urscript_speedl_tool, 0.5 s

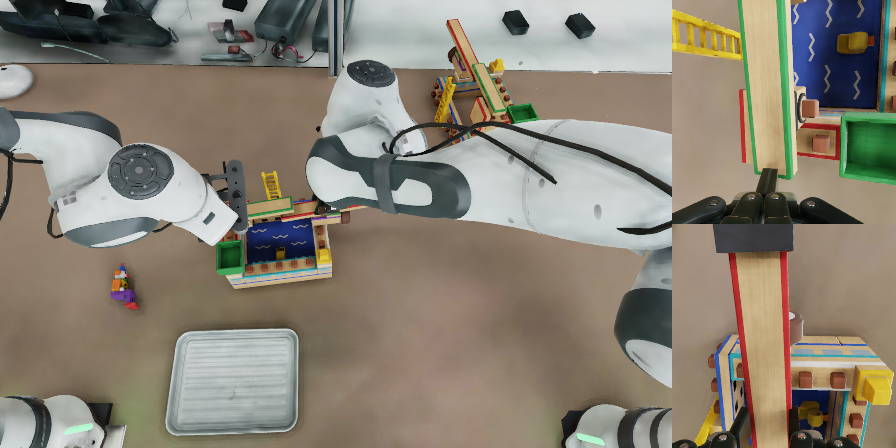R -32 753 431, -23 97 -5, 19 -1 -98, 31. L -243 735 397, -4 94 34, 11 34 -93, 0. Camera 904, 0 89 45, 100 -1 0

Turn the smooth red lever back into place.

speedl(in_tool([0.000, -0.002, 0.000, 0.00, -0.01, 0.05]), a=5) # right
rq_move(255) # right
speedl(in_tool([0.000, 0.000, 0.000, 0.00, 0.00, 0.00]), a=5) # left
rq_move(255) # left
